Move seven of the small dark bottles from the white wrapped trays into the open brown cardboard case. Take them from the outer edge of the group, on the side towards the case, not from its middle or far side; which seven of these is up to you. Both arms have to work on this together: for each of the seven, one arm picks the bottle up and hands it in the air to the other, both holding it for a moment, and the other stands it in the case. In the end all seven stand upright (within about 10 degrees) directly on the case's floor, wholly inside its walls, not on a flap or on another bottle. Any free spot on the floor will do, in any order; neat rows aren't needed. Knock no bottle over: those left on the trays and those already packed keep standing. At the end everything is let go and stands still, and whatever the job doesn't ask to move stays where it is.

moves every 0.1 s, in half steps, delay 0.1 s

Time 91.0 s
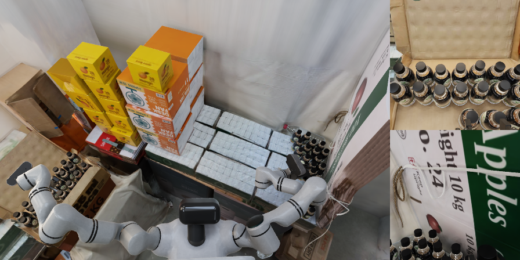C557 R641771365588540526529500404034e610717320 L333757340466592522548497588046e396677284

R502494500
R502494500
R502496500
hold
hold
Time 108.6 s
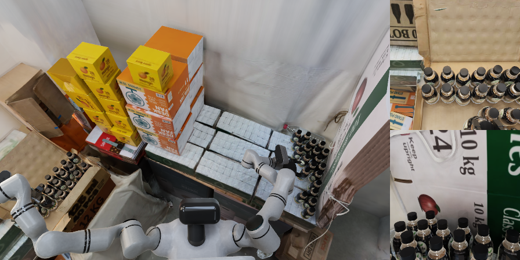C557 R638792377592539503503500400063e592740337 L327746326466592520547498588024e388690273

R520524498 L479552524
R520526498 L486562519
R522526498 L493570509
R520524498 L496572504
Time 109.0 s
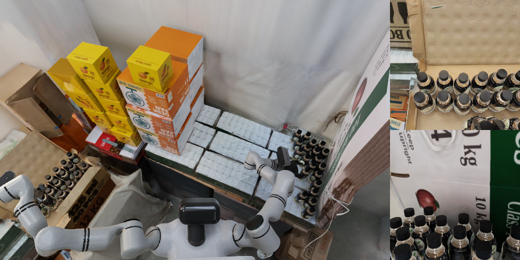C557 R641797378592539503503500400063e592743336 L322757330465591522547497588024e385694275

R520524498 L500572500
R520526498 L500574496
R520524498 L500572496
R518524500 L500568496
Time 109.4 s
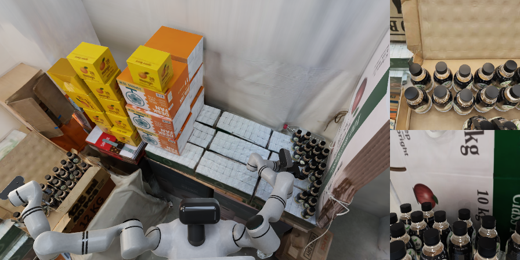C557 R645802378592539503503500400063e592745335 L322771330465591522547497588024e383700272

R514518499 L502550500
R508512499 L502534502
R506504499500498498460 L502514502500500500523
R504500498500498498460 L502506500500500500523
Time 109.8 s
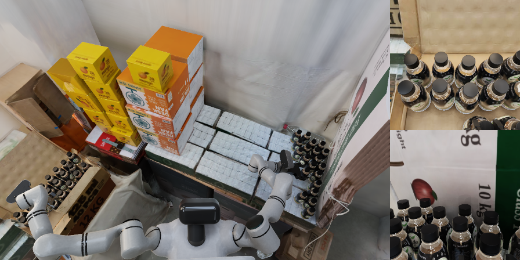C557 R647806378592539503503500400057e592747335 L321779330465591522547497588025e382704270

R502500498500500500460 L504506498498500498520
R502498498500500500460 L502504498500500498505
R502498498500500500460 L502502498
R502498498500500500460 L502504498
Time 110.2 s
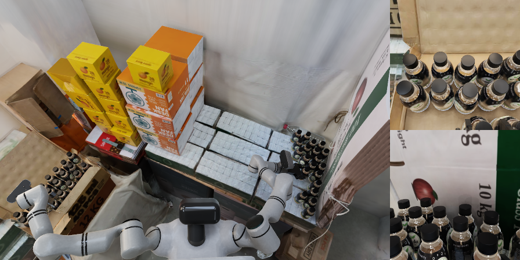C557 R648806378592539504504500400045e592747335 L321780330465591522548497588045e381704271

hold
R502478498 L502486500
R500458498 L502468500
R500424498 L502444498
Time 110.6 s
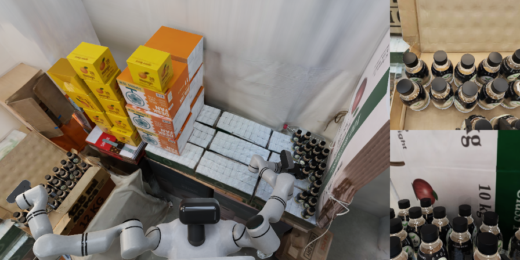C557 R647804377592540504504500400045e593745334 L322778330466592522548496588045e382703270

R498402500 L505432492
R492392499 L511426489
R482394498 L520426486
R480418498 L518442486
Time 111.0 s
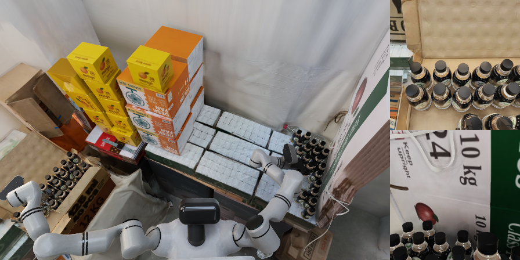C557 R645786377592540503504499400045e598735334 L324764330466591523548496588045e384697271

R484436498 L512460485
R492468499 L505482490
R498486502 L500494496
hold
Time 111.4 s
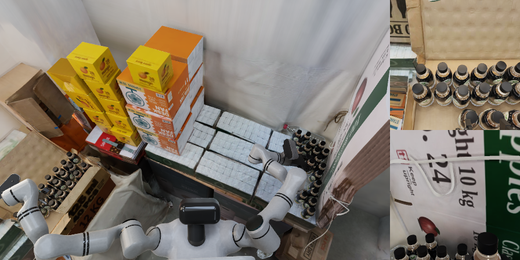C557 R643776376592539504504500400045e598729335 L326758328466591522547496588045e386693270

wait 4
R493498507500496500490 L508500501498504502500
R487498513500492500490 L516500504498508502500
R473498525500482498490 L531500507498516502500
R462498534500474498490 L543502508498520502500
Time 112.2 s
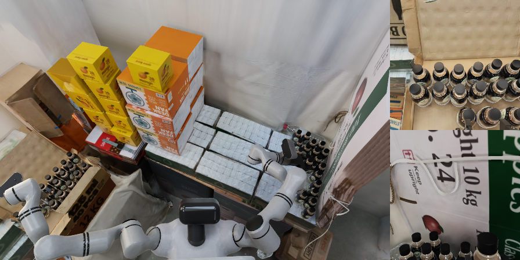C557 R640776378592539508509500400045e598729335 L329757329466591523552498585045e387693269

R451500543500468500490 L553504509498524502500
R447498545500466500490e500482502 L555504510498526502500
R443498546500464500490e500480502 L559502510498528502500
R443498546500464500490 L559502512498528500500
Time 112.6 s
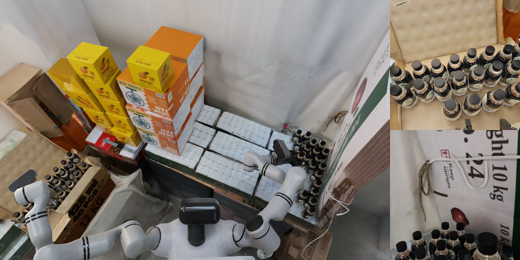C557 R630776387588539528531500405045e598727335 L340757332469591528567500574045e387696264

R443498545500464500490 L559502512500528500500
R441500542500464500490 L561500514502528500500
R440498540500464500490 L561500514500528500500
R438498538500464500490 L561502516500528500500
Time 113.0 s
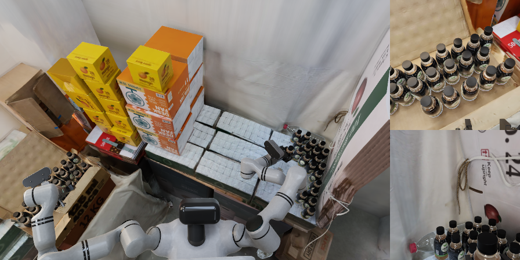C557 R618776396577539550554499416045e599725335 L353757335475591534581501558045e387699260

R438498538502464500490 L562500518502530500500
R438500536500464500490 L562500518502530498500
R436500532500464500490 L563500516500530498500
R437498530500464500490 L562498518502530500500
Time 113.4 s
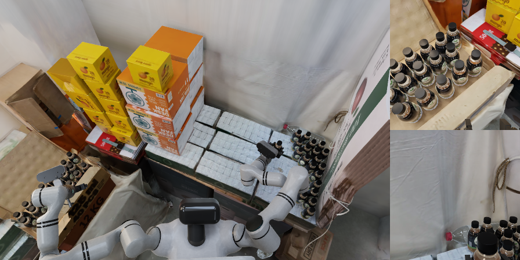C557 R605775403562539568574500433045e600723334 L366757339483591538592500539045e386701259

R435500528500466500490 L562498518502528500500
R435500526500466500490 L562498518502528500500
R432500521500464500490 L562498518502530500500e489514513
R432500519500464500490 L562498518500530500500e488512517
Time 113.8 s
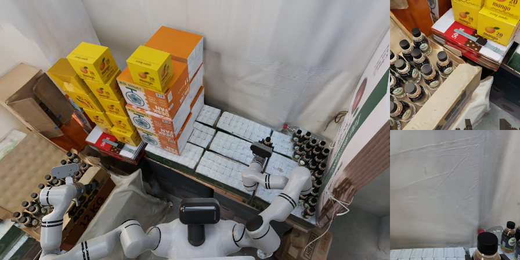C557 R591775409542539582589500454045e602721332 L378757342491591542598501519045e386702260

R432500517500464500490 L564498519500530498500
R430500513500464500490 L564498519502530498500
R431500509500466500490e518498478 L564498519502530500500
R431500507500466500490e519500476 L564498519502530500500
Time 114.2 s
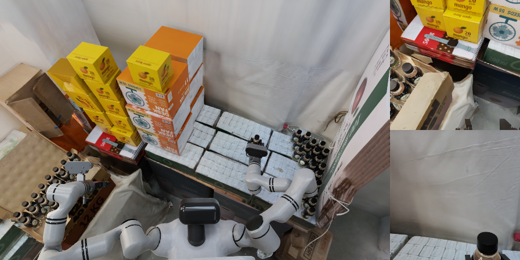C557 R576775412520539590598499478045e605718328 L391756346501590543600500498045e384703264

R429500503500464502490 L564498521502530500500
R430498501500464500490 L562498520502530500500
R430498497500464500490 L564496519502530500500
R430502495500464500490 L564496519500530500500
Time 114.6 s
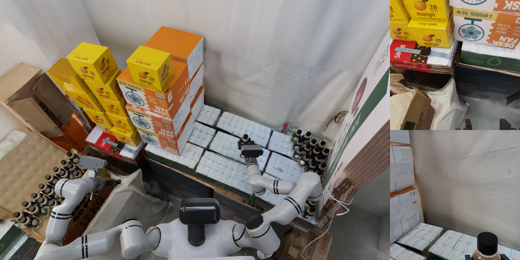C557 R561775413496539592600500504045e608717324 L404756349510590542597500477045e383701268

R433502491500466500490 L564498519500530500500
R433502487500466500490 L562496520502530498500
R431500483500464500490 L564496519502530498500
R433498483500464500490 L564496519502530500500
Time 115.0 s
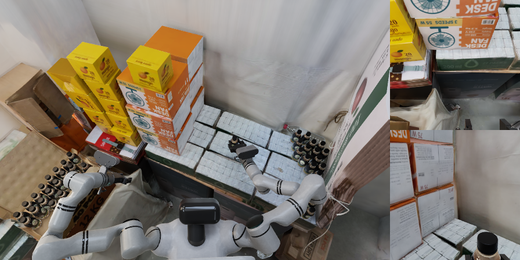C557 R546775411473539588596500530045e610715321 L417756353520590539590499456045e384697273

R434498479500466500490e510510485 L564496519502530500500
R434500477500466500490e509514487 L562496518502528500500
R433504471498464500490 L562496520502528500500
R435504469498464500490 L564496521502530500500
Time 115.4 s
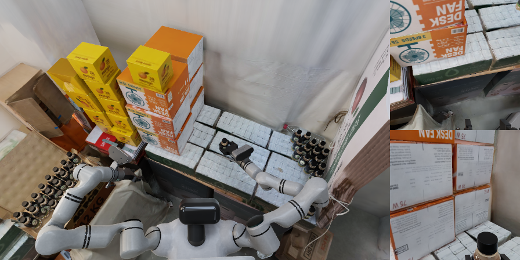C557 R532774406452539578585500553045e611716318 L430756356528590534578500438045e388688279

R435500467500464500490 L564494521502528500500
R435504463498464502490 L562494520500528500500
R436504461498464502490 L560496518500526500500
R438504460498464500490 L555504516498522500500
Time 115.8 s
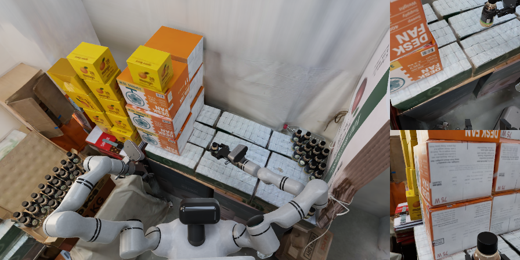C557 R519774400433539563568500573045e612719318 L444755360536589529561500421045e402673286

R438502456498464500490 L557506514498526500500
R436498455500464502490 L557506516498526500500e553480556
R436498453500464502490 L557506514498526500500
R439500452498464502490 L559504514498526500500
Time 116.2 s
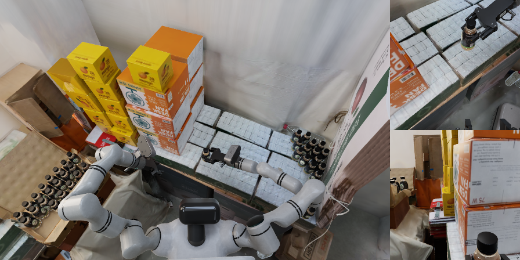C557 R507774391420540544548499588045e610724321 L456755363542588521544501410045e414667296

R439498452498464502490 L559504514498528500500
R441498450500464502490 L559504514496528500500
R443496450500466502490 L555506512496526502500
R452496455498470502490 L547506509498522502500
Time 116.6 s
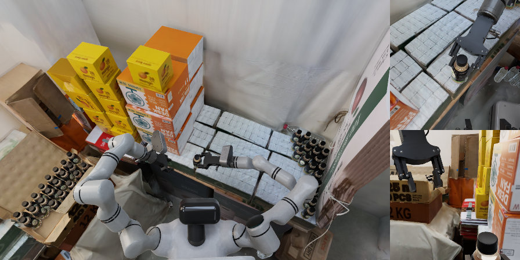C557 R496775382411540523524499597045e606729327 L469754367545588512525500403045e422666307

R461496464498476502490 L536504506498518500500
R469496471498480502490 L527504507498514500500
R474496475498484502490 L523504506500512500500
R478498478498488502490 L522502504500510500500
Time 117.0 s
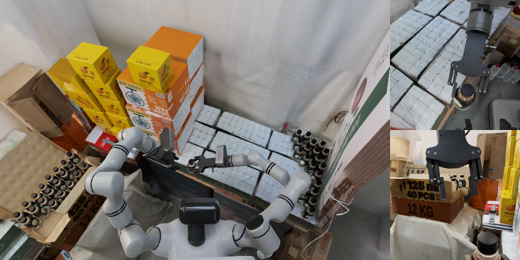C557 R489774375409540508509500600045e601731332 L476755368546588506512500401045e427668314

R482498480500490502490 L516502502498508500500
R486500482500490502490 L514502501498506500500
R489500487498492500490 L510502501500504500500
R489498489498492500490 L510500503500506500500
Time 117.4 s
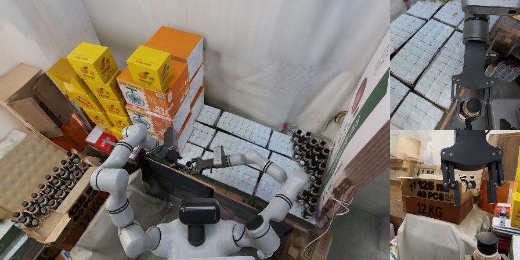C557 R486774372408540502502500600045e599732334 L479755369547588503507500400045e430669317

R487498487498492502490 L512500503
R485498484498492502490 L514502501500506500500
R491498489 L508502501
R495498493
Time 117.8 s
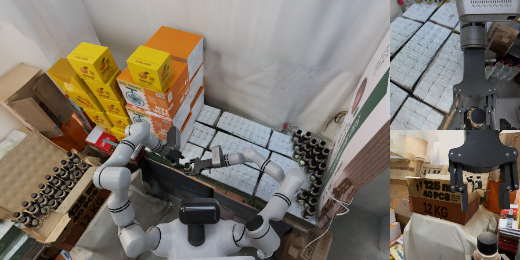C557 R484774370408540498497500600045e597732336 L482755370547588501503500400045e431670318

R498500496
R498498496
R498498496
R498500496
R498500498
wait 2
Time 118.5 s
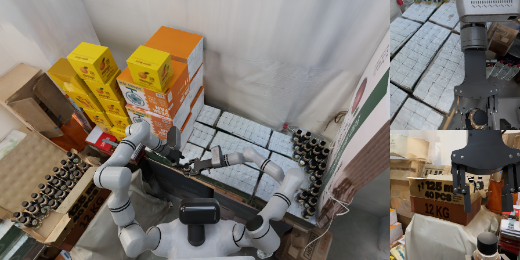C557 R484774370408539497497500600045e596732336 L482755370547588501503500400045e431670319

hold
L506512499
L512524499
L514530499
L512528501
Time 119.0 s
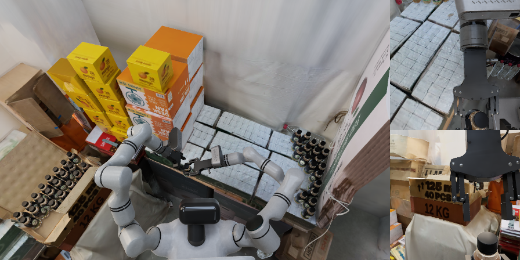C557 R484774370408539497497501600045e596732336 L483758369547588501502500400045e432671320

L510524499
L510518499
L506510501
L504510500
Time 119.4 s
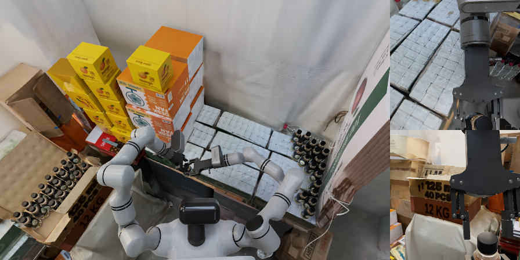C557 R484774370408539497497500600045e596732336 L485762369547588501502500400045e433671321

L506512501
L508514499
L506514501
L504512500
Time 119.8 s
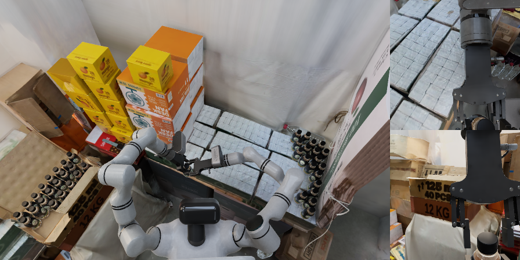C557 R484774370408539497497500600045e596732336 L486764369547588501502500400045e433672322

L502506500500498500460
L502502500500498500460
L502498500500500500467
L502498500500500500476
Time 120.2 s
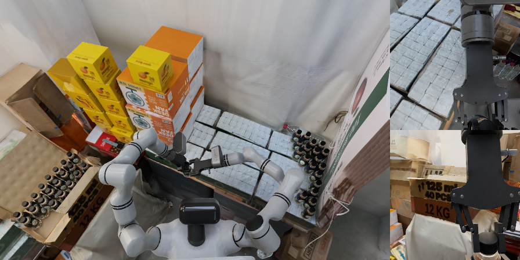C557 R484774370408539496496501600045e596732336 L487766369547588501503500400025e434672322

L502498500500500500476
L502498500500500500476
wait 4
R500500500500500500519
R500500500500500500519
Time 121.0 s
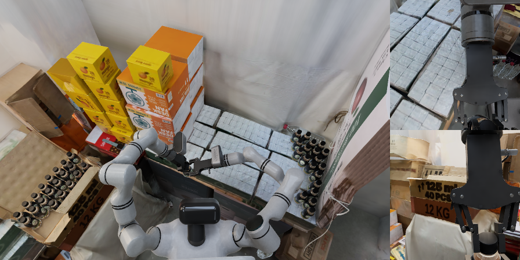C557 R484774370408539497497501600046e596732336 L487766369546589501503500400025e434672322

R500500500500500500517
hold
hold
hold
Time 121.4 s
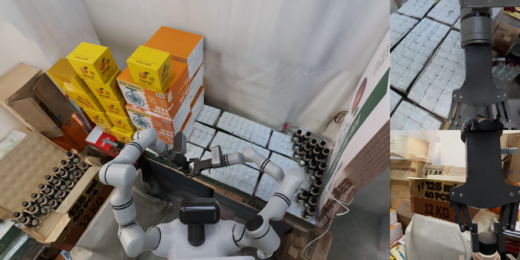C557 R484774370408539497497500600063e597732336 L487765369547588501503500400025e434672322

hold
R508500499 L490498501
R518500500 L482494500
R537502512500508498500 L466486497500494500490
R548502521500514498500 L454480493500490498490
R555502534500524496500 L443474488500484498490
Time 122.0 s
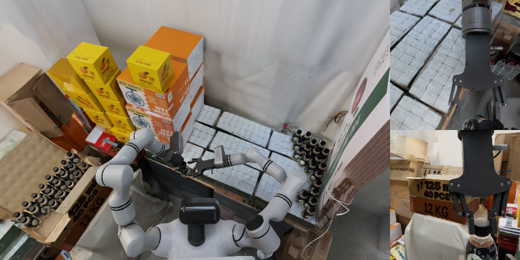C557 R488774371408539499499501600063e599731333 L482764369547588502505500400025e431671319

R558504544501532494500 L439472484500478498490
R559504552501538492500 L440472482502472496490
R559506554501540492500 L442472482504470496490
R561508552501540492500 L442472482504470496490
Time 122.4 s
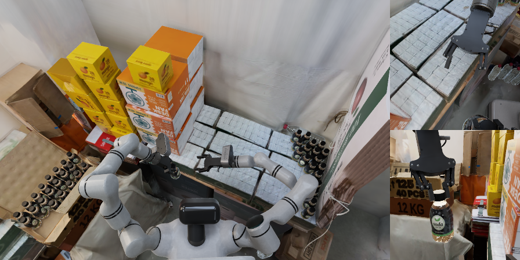C557 R499775379412543520522501598063e606726326 L469759365546588510522499403025e422668309

R563508551501540494500 L444472482502470496490
R563506549499538494500 L444472480502470496490
R564508547499538494500 L444472480504472498490
R564504547499540492500 L444472480504472498490
